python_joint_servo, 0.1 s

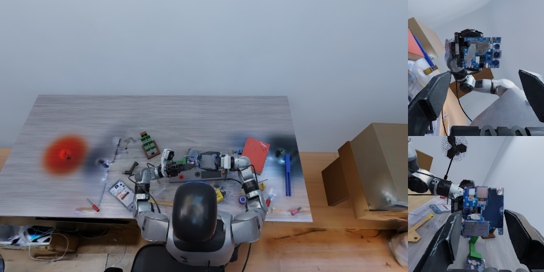R joints -34 -23 17 15 33 -25 72, 270 5 196, -4 98 18, 91 -4 42, 49. L joints -29 33 3 15 -68 76 -72, 256 60 176, 7 -92 38, -38 32 87, 82. Camera -99 -28 1049, 50 3 -87, 2 -100 -2
right.servo_j([-0.593, -0.398, 0.298, 0.255, 0.575, -0.435, 1.257])
right.gripper.move(0.049)
left.servo_j([-0.512, 0.581, 0.054, 0.261, -1.184, 1.321, -1.252])
left.gripper.move(0.082)

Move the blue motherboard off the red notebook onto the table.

right.servo_j([-0.595, -0.396, 0.301, 0.245, 0.578, -0.433, 1.254])
right.gripper.move(0.006)
left.servo_j([-0.522, 0.579, 0.058, 0.255, -1.189, 1.320, -1.249])
